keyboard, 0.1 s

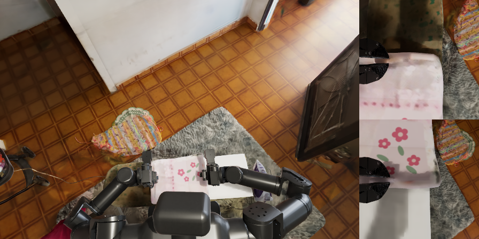R 115 1293 214, -12 98 18, 99 11 9, 10. L -178 1291 174, 1 100 0, 100 -1 9, 9. Camera 1410, -2 92 40, 100 2 0

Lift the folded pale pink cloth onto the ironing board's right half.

R> d15 l1 x10 L> d15 w3 x9
